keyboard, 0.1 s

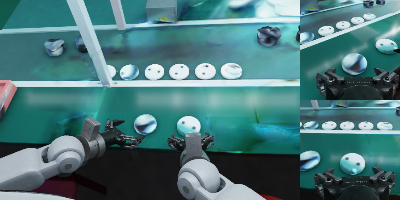R 36 808 448, 1 62 78, 100 1 -2, 101. L -156 808 480, 51 62 60, 76 0 -65, 100. Camera 855, -10 80 59, 99 12 0

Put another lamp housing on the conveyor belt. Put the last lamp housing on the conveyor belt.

-
